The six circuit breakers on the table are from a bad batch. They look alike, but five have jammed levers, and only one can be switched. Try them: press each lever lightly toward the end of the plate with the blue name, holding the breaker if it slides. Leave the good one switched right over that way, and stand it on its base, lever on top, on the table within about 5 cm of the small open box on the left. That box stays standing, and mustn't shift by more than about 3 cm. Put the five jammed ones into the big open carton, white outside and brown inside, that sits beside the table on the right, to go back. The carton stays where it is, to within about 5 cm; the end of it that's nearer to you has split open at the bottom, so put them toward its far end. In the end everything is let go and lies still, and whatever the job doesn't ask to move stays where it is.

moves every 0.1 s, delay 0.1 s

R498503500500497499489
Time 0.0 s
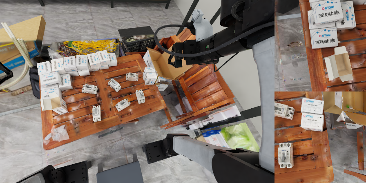C562 R551573322487588546597502524098 L417572291489588547597499524098

R497506500500495499489
R494511499501490498495
R491512499502486497500
R487515497503480496500
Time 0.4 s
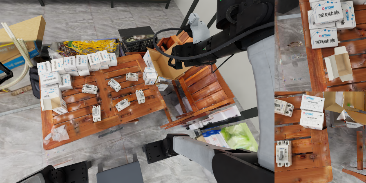C562 R550577322486589543596500529088 L417572291489588547597499524098

R484516496504476496500
R482518495504473495500
R481519495504472495500
R481519496504472495500
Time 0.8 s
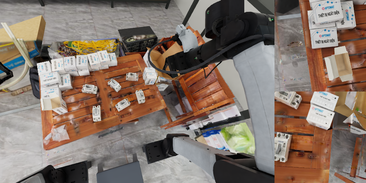C562 R546585321481589541586495550088 L417572291489588547597499524098

R482520496504472495500
R482520496504471495500
R482520495504471495500
R481520495505471495500
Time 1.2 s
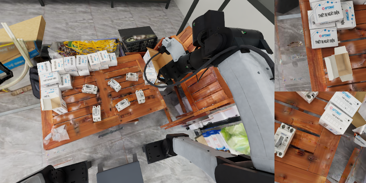C562 R542593321476590536570490571088 L417572291489588547597499524098

R481520495505471495500
R482519495504471495500
R482519495504471496500
R482521496504471496500
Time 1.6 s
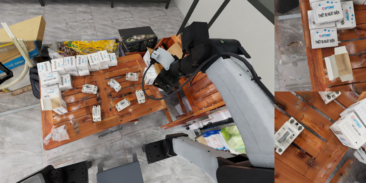C562 R537600320473591532547484587088 L417572291489588547597499524098

R481524496503471495500
R481525496502471495500
R482526496502471495500
R483526496502472495500
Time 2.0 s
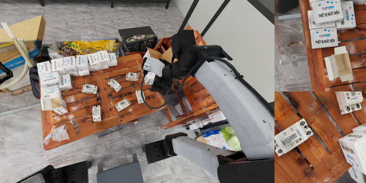C562 R532608319470592526521479596088 L417572291489588547597499524098

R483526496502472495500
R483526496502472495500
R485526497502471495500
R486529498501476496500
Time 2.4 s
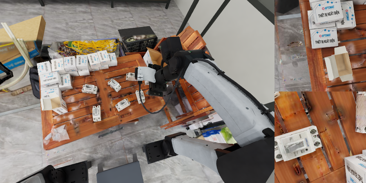C562 R528617318470593520493477597088 L417572291489588547597499524098

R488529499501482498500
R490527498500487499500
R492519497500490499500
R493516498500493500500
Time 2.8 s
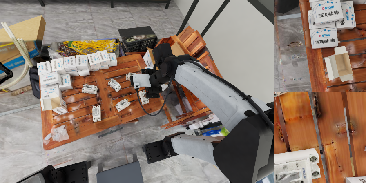C562 R525625319470594516478476595088 L417572291489588547597499524098

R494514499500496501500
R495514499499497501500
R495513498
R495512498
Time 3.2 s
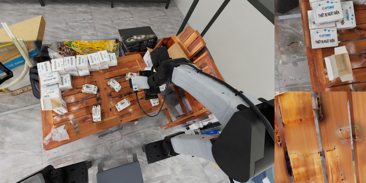C562 R525629320470594517476475594088 L417572291489588547597499524098

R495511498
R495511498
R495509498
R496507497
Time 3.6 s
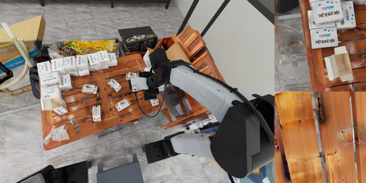C562 R524631320470594517476476594088 L417572291489588547597499524098

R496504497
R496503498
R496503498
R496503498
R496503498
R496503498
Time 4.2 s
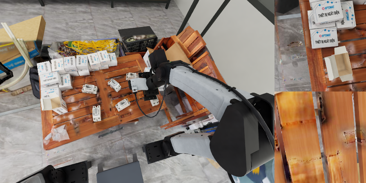C562 R524632320470594516476476594088 L417572291489588547597499524098

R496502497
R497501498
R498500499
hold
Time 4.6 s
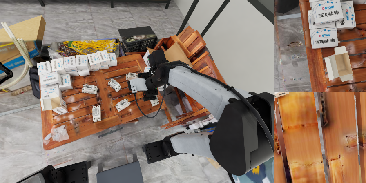C562 R524633319469594515475476594088 L417572291489588547597499524098

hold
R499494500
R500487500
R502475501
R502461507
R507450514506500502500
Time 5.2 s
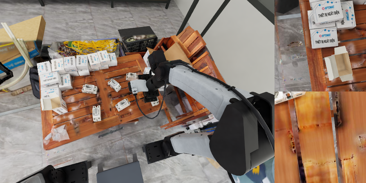C562 R524630316471595509473483595088 L417572291489588547597499524098

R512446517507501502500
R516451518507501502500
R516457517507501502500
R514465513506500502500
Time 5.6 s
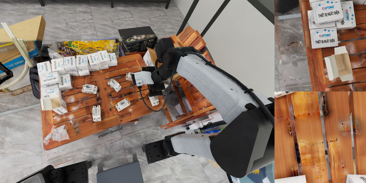C562 R528618319470595511474481595088 L417572291489588547597499524098

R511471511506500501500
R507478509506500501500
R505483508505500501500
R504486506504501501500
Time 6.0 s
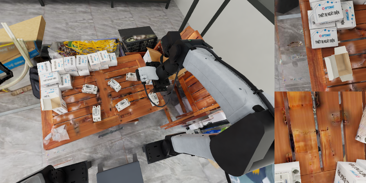C562 R530614320470595512473480594088 L417572291489588547597499524098

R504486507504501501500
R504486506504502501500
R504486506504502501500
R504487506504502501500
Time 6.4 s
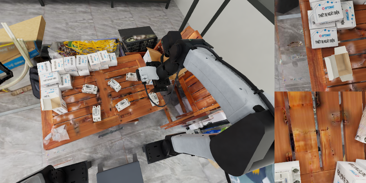C562 R530614321469594512472479594088 L417572291489588547597499524098

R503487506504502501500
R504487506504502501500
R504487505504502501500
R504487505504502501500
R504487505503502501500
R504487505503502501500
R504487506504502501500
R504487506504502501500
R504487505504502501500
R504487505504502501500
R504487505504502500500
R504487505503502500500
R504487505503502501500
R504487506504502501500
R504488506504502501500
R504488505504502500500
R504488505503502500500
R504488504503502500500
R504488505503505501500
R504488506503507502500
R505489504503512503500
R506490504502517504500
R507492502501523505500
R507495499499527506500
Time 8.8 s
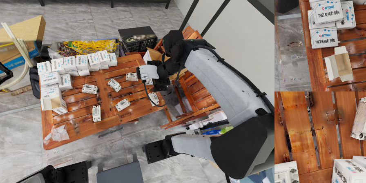C562 R530613321468593516482477596088 L417572291489588547597499524098

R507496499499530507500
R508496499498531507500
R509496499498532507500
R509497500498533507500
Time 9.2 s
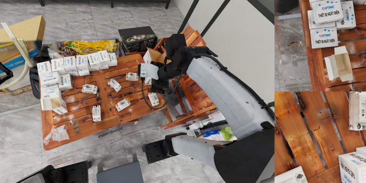C562 R531613321467592523508479597088 L417572291489588547597499524098

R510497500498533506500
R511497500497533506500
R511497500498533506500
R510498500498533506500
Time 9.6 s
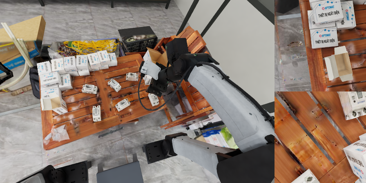C562 R532614320468590529536483592088 L417572291489588547597499524098

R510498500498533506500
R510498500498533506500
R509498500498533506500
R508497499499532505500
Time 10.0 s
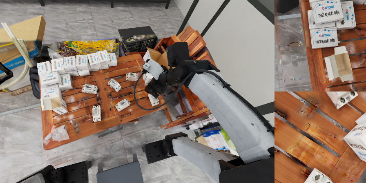C562 R533615320472589535561488578088 L417572291489588547597499524098

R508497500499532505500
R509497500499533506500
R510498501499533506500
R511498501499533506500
